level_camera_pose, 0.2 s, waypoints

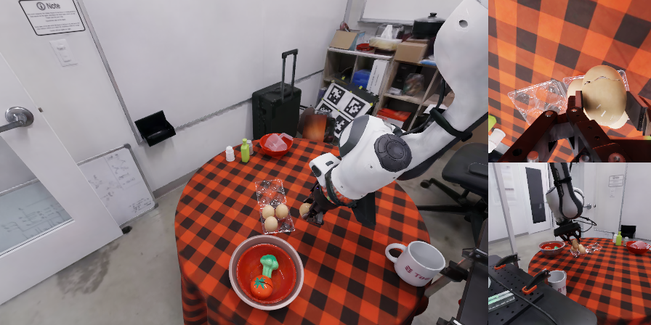R 166 546 435, -24 90 36, -28 30 -91, 43. Camera 674, -3 63 78, 100 5 0
R542637359476590536472530409043

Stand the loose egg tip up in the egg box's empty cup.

R533635360465588532444507418003
